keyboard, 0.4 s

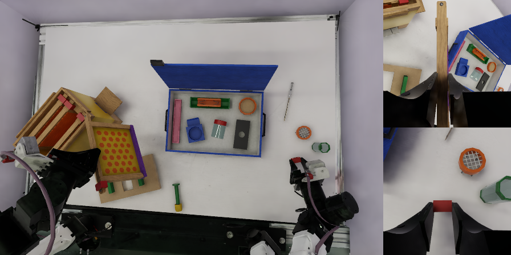R 231 842 -68, -19 47 86, 97 -3 23, 25. L -328 579 -30, -3 66 75, 77 -46 44, 14. Camera 896, -13 99 5, 99 13 0

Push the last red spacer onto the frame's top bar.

R> d1 r2 w1 x25 L> x14
